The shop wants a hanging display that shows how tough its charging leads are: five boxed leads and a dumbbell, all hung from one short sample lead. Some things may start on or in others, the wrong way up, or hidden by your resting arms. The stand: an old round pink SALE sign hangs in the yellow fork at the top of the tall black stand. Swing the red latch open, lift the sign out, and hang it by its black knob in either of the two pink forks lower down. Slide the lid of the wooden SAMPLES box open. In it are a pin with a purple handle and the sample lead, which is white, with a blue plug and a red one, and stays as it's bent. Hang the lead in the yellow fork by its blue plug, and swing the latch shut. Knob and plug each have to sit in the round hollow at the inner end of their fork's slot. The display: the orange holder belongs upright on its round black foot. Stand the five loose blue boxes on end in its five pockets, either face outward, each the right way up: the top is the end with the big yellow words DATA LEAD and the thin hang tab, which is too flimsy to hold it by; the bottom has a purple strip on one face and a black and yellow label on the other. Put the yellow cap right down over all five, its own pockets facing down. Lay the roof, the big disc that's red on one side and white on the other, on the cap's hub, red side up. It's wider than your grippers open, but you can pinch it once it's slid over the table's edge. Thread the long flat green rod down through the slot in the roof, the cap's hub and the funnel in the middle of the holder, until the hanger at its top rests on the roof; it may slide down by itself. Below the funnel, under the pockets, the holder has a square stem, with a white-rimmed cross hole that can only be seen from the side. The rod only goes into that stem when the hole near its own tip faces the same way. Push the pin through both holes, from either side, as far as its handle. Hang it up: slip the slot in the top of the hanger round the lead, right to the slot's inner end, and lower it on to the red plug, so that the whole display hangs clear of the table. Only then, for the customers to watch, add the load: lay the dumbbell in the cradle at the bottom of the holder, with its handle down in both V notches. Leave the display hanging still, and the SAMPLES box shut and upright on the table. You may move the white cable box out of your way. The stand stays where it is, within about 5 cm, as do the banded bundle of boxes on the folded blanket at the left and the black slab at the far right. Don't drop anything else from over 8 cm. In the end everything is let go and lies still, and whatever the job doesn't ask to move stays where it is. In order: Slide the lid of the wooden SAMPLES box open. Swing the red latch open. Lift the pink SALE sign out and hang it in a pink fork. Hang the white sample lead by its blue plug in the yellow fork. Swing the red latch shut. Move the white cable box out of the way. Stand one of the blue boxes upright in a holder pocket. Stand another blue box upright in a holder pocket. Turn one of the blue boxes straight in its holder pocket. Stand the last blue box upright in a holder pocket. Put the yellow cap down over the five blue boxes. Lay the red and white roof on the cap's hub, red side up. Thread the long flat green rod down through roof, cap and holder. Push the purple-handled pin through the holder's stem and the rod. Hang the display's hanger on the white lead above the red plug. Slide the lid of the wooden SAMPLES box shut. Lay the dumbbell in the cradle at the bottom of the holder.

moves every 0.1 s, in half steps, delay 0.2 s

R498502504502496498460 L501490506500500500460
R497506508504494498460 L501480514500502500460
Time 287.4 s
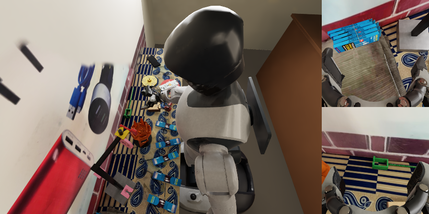C556 R460717406403525496496498600121e600698405 L446714233427557538547500588121e561700240

R494512521509486495470 L503460528500506500470e516472463
R493518527511480493489 L504446539500508500489e519464454
R493512529511486495500 L505458535498508500500
R495512530511486493500 L502460536500510500500
R497512530511482491500 L502452544502512498500
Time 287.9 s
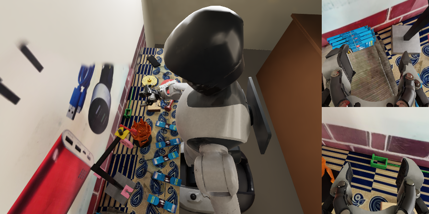C556 R459720410405529487484493598081e598698412 L447705239429557541550500586080e562696234

R498514540513480491500 L501442550500514500500e495464453
R499508528509488495500 L501464532500510502500e500468464
R499506532511488493500 L501466530498512500500
R499506532513482491500 L500454536498516500500
R495506546515482491500 L497438546496518502500
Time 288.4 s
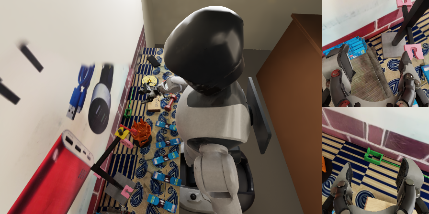C556 R459722416410537476469488594081e595696423 L447694248433556549558498581080e561689226

R497504532511490495500 L497460528496510502500
R495504532511488493500 L496456524492510501500e482456460
R495506534513482491500 L497444526492512501500e477442451
R491504547517482492500 L497430532488516503500
R495502532511490495500 L498458518492510501500
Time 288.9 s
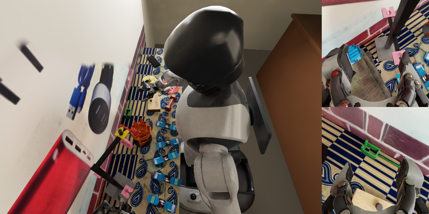C556 R459724424417546468455481587081e590693433 L446681257439558554568502574080e555681218

R495506528511490493500 L494454516494510503500
R495512528511484491500 L492442519494512503500
R492512539515480491500 L490426523491514507500e465432464
R493506529511488495500 L493452513493508505500e482448476
R496510524509488493500e477458546 L494454516496508504500
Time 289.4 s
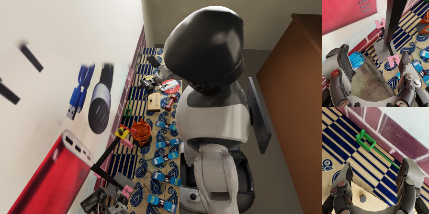C556 R458727431426555462442476578081e584688443 L445667263444560557575508565080e547669210

R500518518511482491500e472446555 L494444523498512504500
R502528522513480487500 L491428529497514506500
R503522514509486491500 L492454517500508504500
R501520510509486491500e470454537 L500458524500510500500
R503526506509482489500e461440546 L505448535500514498500
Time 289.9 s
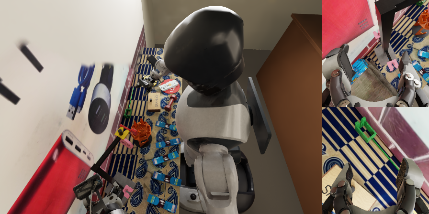C556 R457730436434562458431474568081e576679454 L444655268447559560580512558080e541656205

R505532511512480485500 L506438543498516498500
R509532507512480483500 L515446546497516494500
R508524505512480485500e446432537 L527452549495516489500
R508522503512480485500e438418536 L529456547495514489500
R514520505516478484500 L538462546495512491500
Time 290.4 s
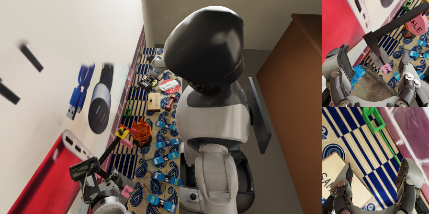C556 R458736436449572453419478554081e567668462 L448642279460563567588507547080e534642204

R518516506516480485500 L548468543493510493500
R514508505513480487500 L554470546492510495500
R506504505507488493500e482494502 L531480529496508498500
R506498503507490495500e485482505 L536484526496508500500
R522500504513486491500 L549482529494508499500
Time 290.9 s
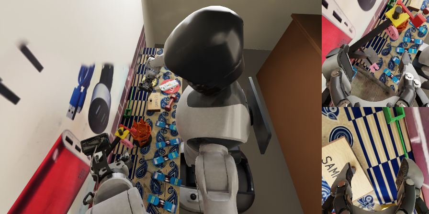C556 R462740436465581453409483538081e558658466 L458635289470568567592503538080e531632204

R528498503517482492500 L562478539494510501500
R518498500511488495500 L540486526496506502500
R530498501513484493500 L537488528496508498500
R542498502517480490500 L545486533494510495500
R542498502515482489500 L543488531494510497500
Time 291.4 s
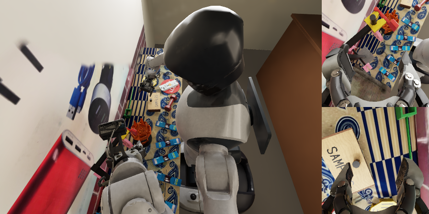C556 R467740437476588459404485525081e556653467 L469631296475570567595502533080e531628205

R540500506515482489500 L528492521496508498500
R541500508515480489500 L519496514498506496500
R536498506513482489500 L513496511
R524500504507490493500 L507496507498502498500
R516500504505492494500 L504498504
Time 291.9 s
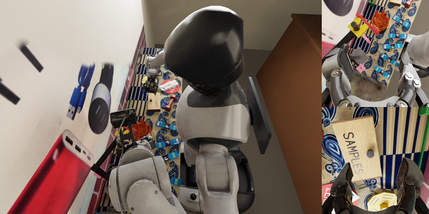C556 R477740439490594468401492508081e554645468 L476629301482573566596500527080e530623206

R517500508507490493500
R518500506507490493500
R518502504505492492500
R518504504505492492500e474458495
R510502503504494496500e472454495
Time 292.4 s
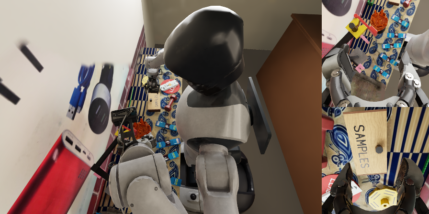C556 R481740440497596472400497501081e552640467 L476629302483573566597500526080e530622206

R511500507507494495500
R516500506505494494500
R512502503502496496500e473460491
R506500501e475464491
R508500505
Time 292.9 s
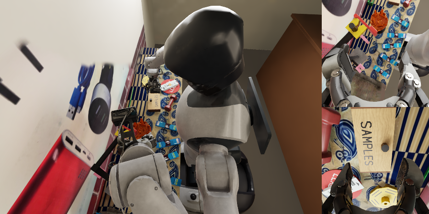C556 R482740440500597474400499497081e547634466 L476629302483573566597500526080e530622206

R504502500
hold
hold
hold
hold
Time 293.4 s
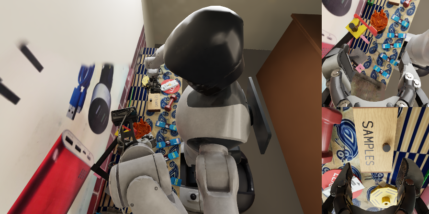C556 R483740441502597475400501496081e544630466 L476629302483573566597500526080e530622206

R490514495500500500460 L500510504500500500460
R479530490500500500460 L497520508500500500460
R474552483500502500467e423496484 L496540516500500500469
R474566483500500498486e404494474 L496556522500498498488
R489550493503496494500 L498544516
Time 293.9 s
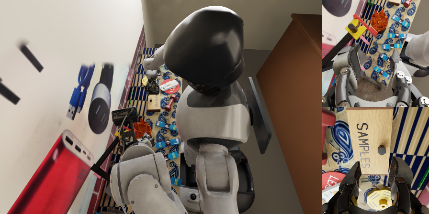C556 R478745438499597474400498498041e539632465 L476632304482573566597501526041e529623206

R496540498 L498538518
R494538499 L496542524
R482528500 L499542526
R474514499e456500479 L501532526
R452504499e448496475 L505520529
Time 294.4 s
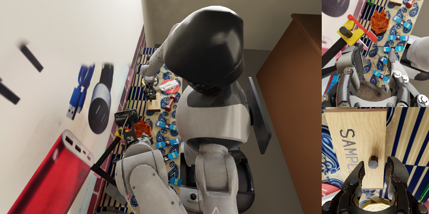C556 R476755437502597475400501496037e525632460 L475643309482573566596500527038e528623207

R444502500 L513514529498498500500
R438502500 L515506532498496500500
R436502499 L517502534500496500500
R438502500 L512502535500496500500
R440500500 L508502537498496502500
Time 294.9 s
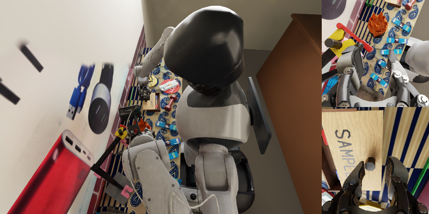C556 R462755437502597475400501496037e513634455 L477645317480573565596499530038e526618209

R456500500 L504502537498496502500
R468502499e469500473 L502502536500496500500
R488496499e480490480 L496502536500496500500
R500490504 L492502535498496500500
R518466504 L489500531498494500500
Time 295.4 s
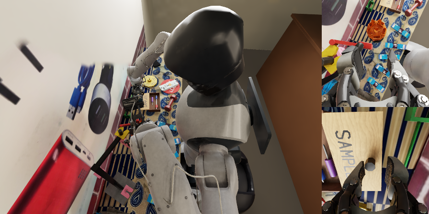C556 R452755436502597475400501496037e507634450 L477645326477573565594499534038e524609213

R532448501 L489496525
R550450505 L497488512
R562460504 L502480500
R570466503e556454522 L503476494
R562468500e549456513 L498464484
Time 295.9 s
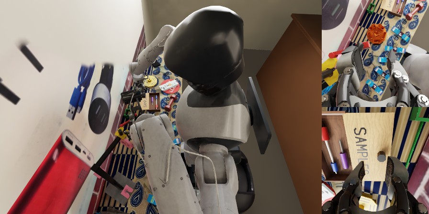C556 R462746437502597476400501495037e514626453 L476643331476574563593499536038e521603217

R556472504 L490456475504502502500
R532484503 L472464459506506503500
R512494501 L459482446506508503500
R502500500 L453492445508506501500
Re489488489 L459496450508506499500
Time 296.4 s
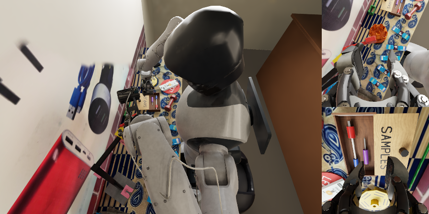C556 R472741437502597475400501496037e523619456 L472636323478572566595501531038e523607214

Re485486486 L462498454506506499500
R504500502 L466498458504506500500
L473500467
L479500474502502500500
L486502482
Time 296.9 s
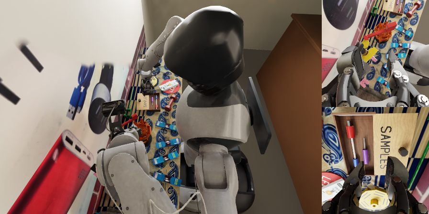C556 R472741437502597475400501496037e521618454 L464634313482569570597500525038e524615210

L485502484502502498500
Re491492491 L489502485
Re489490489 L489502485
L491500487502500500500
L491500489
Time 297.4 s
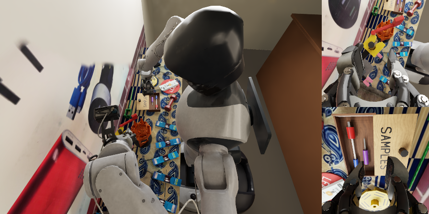C556 R472741437502597475400501496037e521617454 L461634309483568572597500523038e524616210

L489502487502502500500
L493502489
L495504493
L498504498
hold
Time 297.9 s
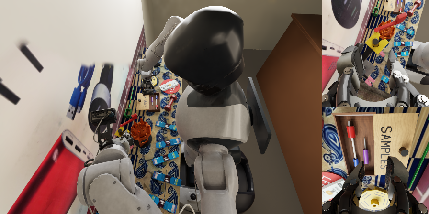C556 R472741437502597475400501496037e520617453 L460634307484567573598500521038e524617209

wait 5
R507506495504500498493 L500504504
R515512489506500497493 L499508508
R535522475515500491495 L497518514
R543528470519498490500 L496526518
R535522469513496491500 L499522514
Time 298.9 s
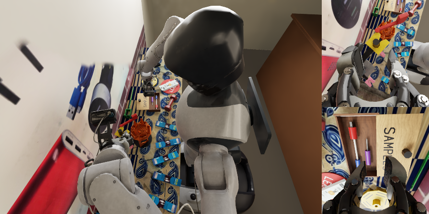C556 R475743436504598481400503498030e518616452 L459636309484566573598500522038e523617209

R528518477511498493500 L499518514
R524518480513498493500 L497516514
R526516479511496493500 L499516514
R520512482509496495500 L499514510
R516510485507498495500 L499510508
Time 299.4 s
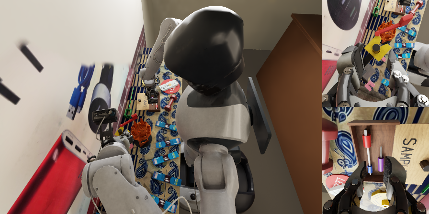C556 R483748430511599493401511497030e512616448 L458640312484566573598500522038e522617210

R507506491 L499508506
R505506492504498498500 L499508508
R507506493 L497508508
R509506489504500498500 L497510510
R507506491 L497510510
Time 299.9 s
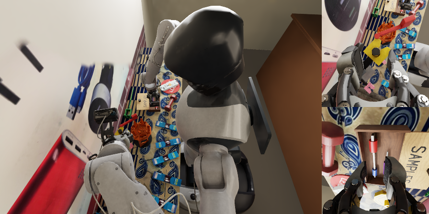C556 R486750428514599497401514496030e509616445 L458642314484567573598500521038e521616211

R503502494 L499510508
L499508506
L500504504
hold
hold
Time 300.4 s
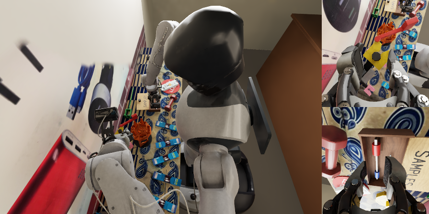C556 R487751427514599499401514497030e508617444 L457644316484566573598500522038e520615211

hold
L502502500498500500462
L502502500498500500462
L502502500498500500474
L502502500500500500487
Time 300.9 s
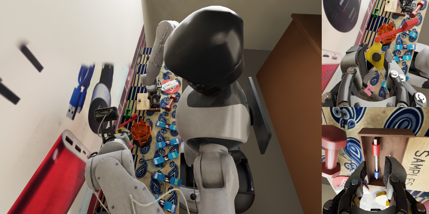C556 R487751427514599499401514497030e508617444 L457644316484567573598500522014e520615211

L502502500500500500487
L502502500500500500487
R500506498 L502500500
R502512498 L502496500
R504524500500498498500 L504492502
R504534502 L504488504
R504542500 L507486511
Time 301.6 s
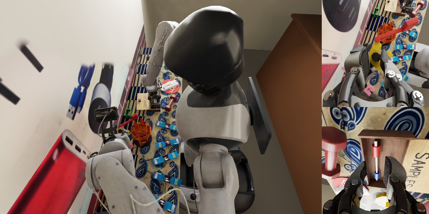C556 R488753427515599499401515496030e507619444 L458644316484567573598500522014e520614212

R506542501 L510486517
R506536501 L517490528
R506530501 L519494532
R502520500 L526496523
R500512500 L531494513
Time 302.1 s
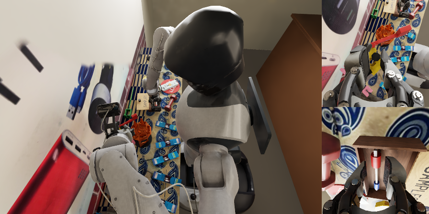C556 R489762427515599499401515496030e504625444 L460642320484567572597499522014e520613212

R498506500 L539494496
L546496481
L538502460500496498490
L530510445500492496490
L510516437499488494490
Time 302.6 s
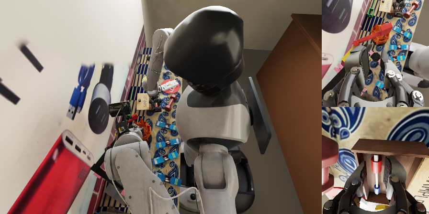C556 R489763427515599499401515496030e503627444 L470643318484568572597499523014e524618209

L499522434497488492490
L491518447499490494490
L486528456503490494490
L482542458503492494490
L486544464501494494490
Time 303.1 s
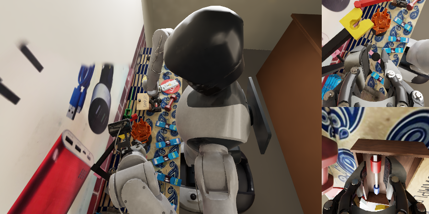C556 R489764427515599499401515496030e503627444 L469649303481570569595494532014e531633205

L485550474506494497490
L482560478512496499490
L484568480514496497490
L491544489510496497490
L495544485512494501490
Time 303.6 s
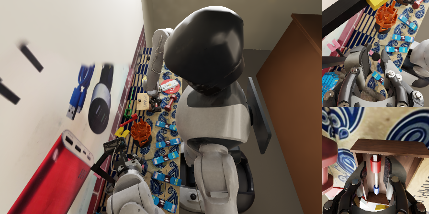C556 R489764427515599499401515496030e503627444 L465663296480567572593490535014e537646204

L496556479515494508490
L496568476518492506490
L499542486512496501490
L508540483512496503490
L513550473513494507490
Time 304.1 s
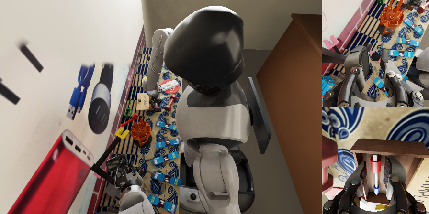C556 R489764427515599499401515496030e503627444 L464676292475558577592489538014e548662207

L519562468516492506490
L512536481510496503490
L520530480506498501490
L533538473504498504490
L540550464506496503490
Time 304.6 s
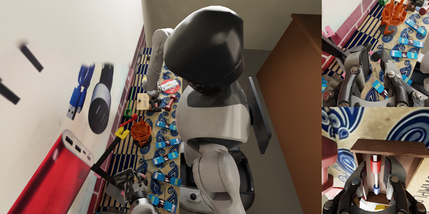C556 R489764427515599499401515496030e503627444 L468687286470550581592491539014e562674215

L526530479
L523528472496500500490
L534536463490506503490
L536540457490504501490
L525548448480514500490e487310426
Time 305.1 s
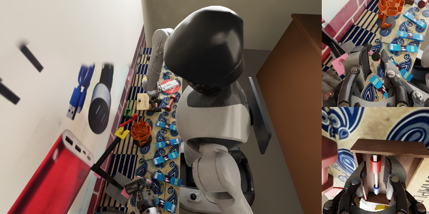C556 R489764427515599499401515496030e503627444 L475695279468549581592494540014e571671219

L512550439472522499490e452342439
L502534458480518498490e453410463
L481516474486512499490
L466506480488510499490
L460502482490508499490
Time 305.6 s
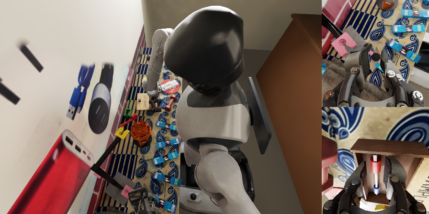C556 R489764427515599499401515496030e503627444 L477703269477561576596500529014e566644208

L469502487492506499490
L475502493494506499490
L478502500
L482502500498502498490
L484502500498502498490
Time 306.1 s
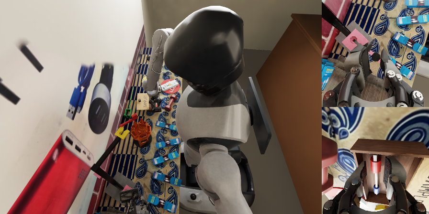C556 R489764427515599499401515496030e503627444 L470704267482566573597501523014e555640204

L484500500
L488500499498502500490
L490502499
L490506501
L492504501
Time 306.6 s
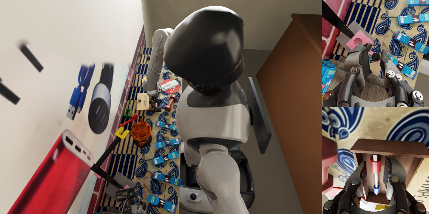C556 R489764427515599499401515496030e503627444 L467705267484567572598499522014e551639204

hold
Le504512500
Le504512500
L496496500
hold
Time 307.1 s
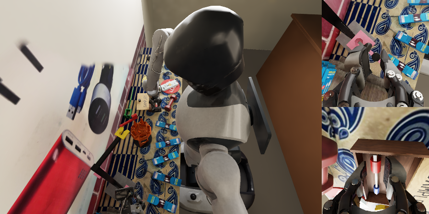C556 R489764427515599499401515496030e503627444 L466706268485567572598499522014e549640203

hold
hold
R500500500500500500470 L494500501
R500500500500500500470 L487502507
R500500500500500500482 L478504514
